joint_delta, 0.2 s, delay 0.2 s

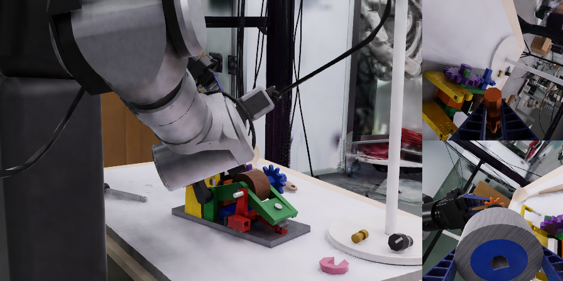R joints 5 -35 45 -94 12 -33 -11, 249 11 191, 57 82 -1, 45 -32 -83, 90. L joints 2 50 -17 -116 75 41 31, 334 133 191, 45 -64 -62, 52 -38 77, 18. Camera -261 -909 385, 47 86 -21, 88 -48 0

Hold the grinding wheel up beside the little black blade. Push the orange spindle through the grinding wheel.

R500500500500500500500459 L506496496490485498488482
